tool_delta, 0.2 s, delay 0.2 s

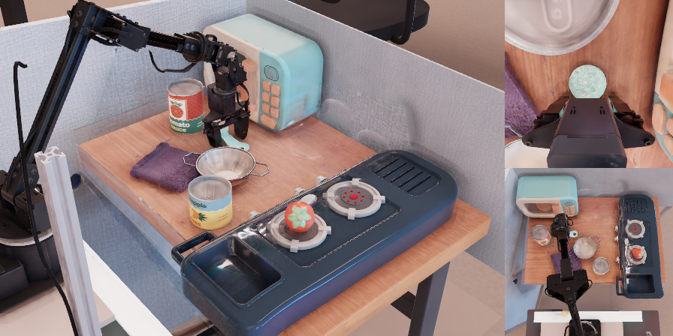R -46 634 992, 1 100 1, 77 -1 64, 46. Camera 648, 0 58 82, 100 0 0

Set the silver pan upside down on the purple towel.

R490497454503506494500
